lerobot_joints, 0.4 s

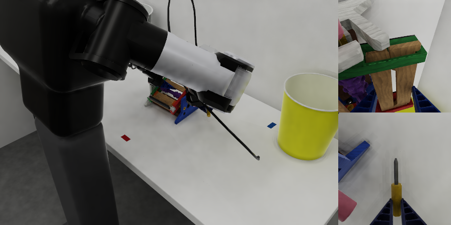R joints -54 -48 69 -101 -36 62 -62, 423 -139 52, 43 13 -89, 67 -71 22, 12. L joints -42 43 -63 -111 10 55 -81, 422 25 101, 61 -31 -72, 77 4 64, 47. Camera -364 -746 822, 54 56 -62, 72 -70 -1
{"right_j1.pos": -53.5, "right_j2.pos": -47.8, "right_j3.pos": 68.5, "right_j4.pos": -100.8, "right_j5.pos": -36.2, "right_j6.pos": 62.2, "right_j7.pos": -61.8, "right_grip.pos": 12, "left_j1.pos": -41.6, "left_j2.pos": 42.6, "left_j3.pos": -63.1, "left_j4.pos": -110.8, "left_j5.pos": 10.5, "left_j6.pos": 54.6, "left_j7.pos": -80.9, "left_grip.pos": 45}

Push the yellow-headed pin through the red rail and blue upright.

{"right_j1.pos": -51.8, "right_j2.pos": -53.7, "right_j3.pos": 82.2, "right_j4.pos": -115.8, "right_j5.pos": -12.4, "right_j6.pos": 60.2, "right_j7.pos": -76.8, "right_grip.pos": 0, "left_j1.pos": -41.6, "left_j2.pos": 42.6, "left_j3.pos": -63.1, "left_j4.pos": -110.8, "left_j5.pos": 10.5, "left_j6.pos": 54.6, "left_j7.pos": -80.9, "left_grip.pos": 32}
